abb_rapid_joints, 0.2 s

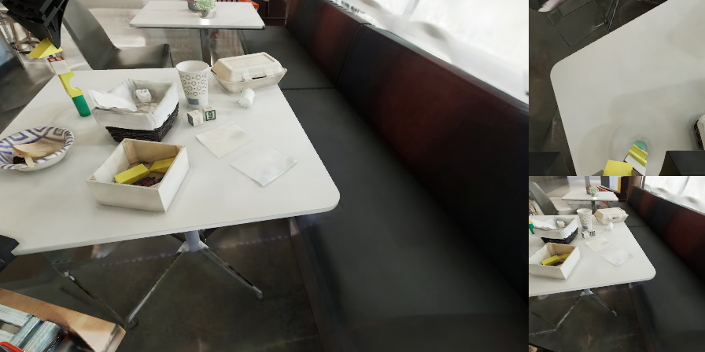R joints 13 111 105 -50 -6 15, 442 133 189, 51 23 -83, 6 -97 -23, 27. Camera -58 -499 391, 71 15 -68, 25 -97 5
MoveAbsJ [13.2,110.8,104.7,-50.4,-6.0,15.4], vmax, fine, tool0;
g_MoveTo 27.0;

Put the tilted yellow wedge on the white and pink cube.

MoveAbsJ [13.0,110.7,102.9,-49.0,-4.4,14.7], vmax, fine, tool0;
g_MoveTo 0.0;
